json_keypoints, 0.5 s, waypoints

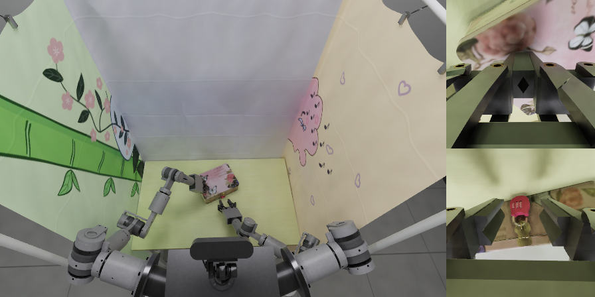R 448 -41 45, 77 23 -60, -18 97 14, 41. L 518 68 102, 22 -36 -90, 97 5 22, 0. Camera -151 10 1547, 56 -3 -83, -3 -100 1
{"right": {"points": [355.5, -68.7, 116.0, 453.5, -70.5, 40.3, 442.2, -11.4, 48.7]}, "left": {"points": [491.5, 111.9, 210.5, 528.0, 68.8, 104.1, 508.5, 67.8, 99.7]}}

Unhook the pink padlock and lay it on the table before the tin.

{"right": {"points": [354.2, -73.0, 103.1, 460.1, -76.8, 37.8, 443.4, -12.5, 40.8]}, "left": {"points": [490.2, 112.0, 209.2, 526.1, 69.7, 102.3, 506.4, 68.7, 97.9]}}
